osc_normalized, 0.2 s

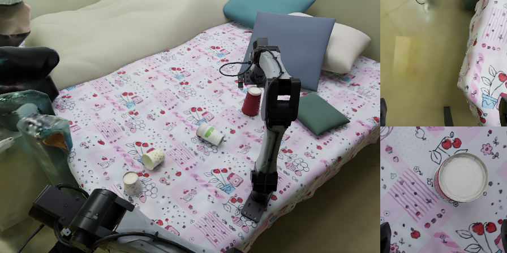R 212 -589 180, 20 -36 -91, -87 -50 0, 98. L 274 270 283, 46 -2 -89, 1 -100 2, 98. Camera -64 360 901, 37 -60 -71, -85 -53 0

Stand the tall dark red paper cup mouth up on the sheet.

[-0.022, -0.025, -0.017, 0.003, 0.004, -0.018, -1.00, 0.000, 0.000, 0.000, 0.000, 0.000, 0.000, -1.00]
